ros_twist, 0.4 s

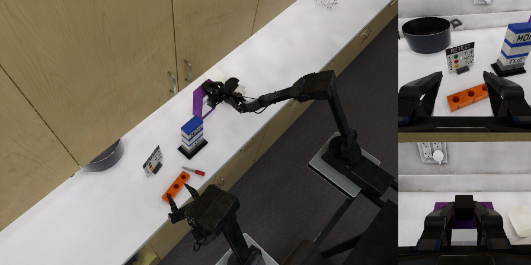R 599 -152 236, 99 1 -17, 2 -100 2, 27. L 347 258 199, 95 -24 -21, -25 -97 1, 65. Camera 29 487 1264, 35 -37 -86, -71 -70 1

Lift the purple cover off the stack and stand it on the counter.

right_twist: {linear: {x: 0.095, y: -0.001, z: -0.068}, angular: {x: 0.00, y: 0.00, z: 0.00}}
right_gripper: {position: 0.016}
left_twist: {linear: {x: 0.000, y: 0.000, z: 0.000}, angular: {x: 0.00, y: 0.00, z: 0.00}}
left_gripper: {position: 0.065}
